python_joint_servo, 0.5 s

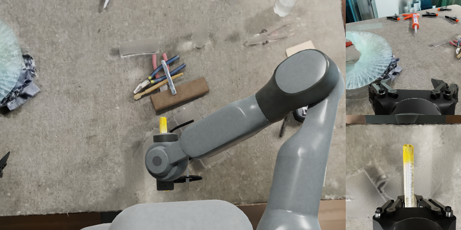R joints 30 71 -96 124 -18 -24 -63, 272 -16 92, 18 1 -98, 0 100 1, 22. L joints 97 -67 -88 -116 -7 29 71, 298 442 215, 74 -32 -59, -40 -92 0, 89. Camera 112 -31 1311, 22 -1 -97, -6 -100 0
right.servo_j([0.520, 1.232, -1.679, 2.159, -0.321, -0.415, -1.094])
right.gripper.move(0.022)
left.servo_j([1.701, -1.168, -1.527, -2.023, -0.116, 0.510, 1.238])
left.gripper.move(0.089)

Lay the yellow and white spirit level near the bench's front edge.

right.servo_j([0.378, 1.255, -1.736, 2.054, -0.430, -0.422, -1.055])
right.gripper.move(0.000)
